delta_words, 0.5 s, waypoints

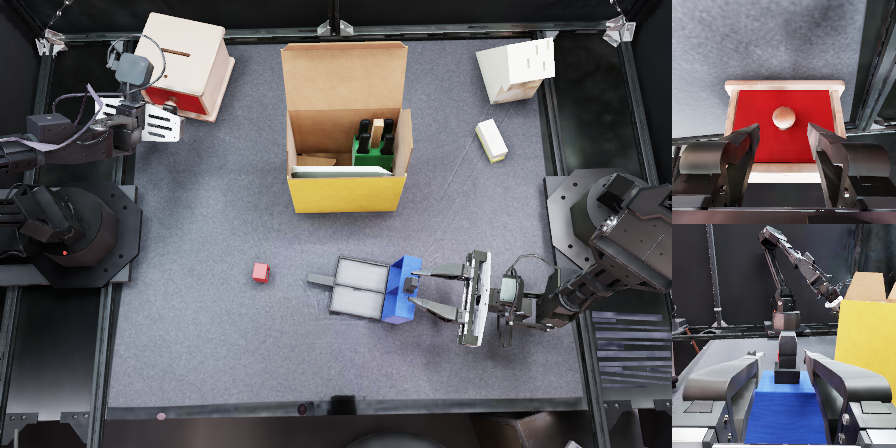R 120 880 157, -97 -14 17, 18 -2 98, 35. L -333 931 505, 16 74 65, -97 0 24, 43. Camera 1010, -1 96 29, 100 1 0

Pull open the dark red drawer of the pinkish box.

R down 1 tipaway 0 open 1 L right 5 down 22 away 19 ccw 1 open 1
